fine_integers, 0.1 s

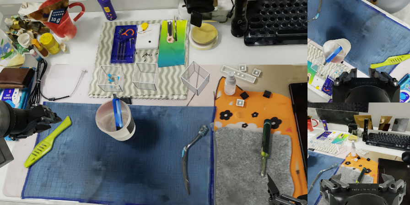R 297 -344 172, 78 23 -59, 28 -96 0, 102. L 380 167 171, 29 -9 -95, -45 86 -22, 31. Camera 148 -198 855, 38 18 -91, 7 -98 -17
29660,-34441,17202,-26591,-3806,-13563,10180,37962,16658,17060,-7191,27792,-2318,3086

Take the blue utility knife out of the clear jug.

29660,-34441,17202,-26591,-3806,-13563,10180,39307,11493,15769,-3715,27855,-1169,2904
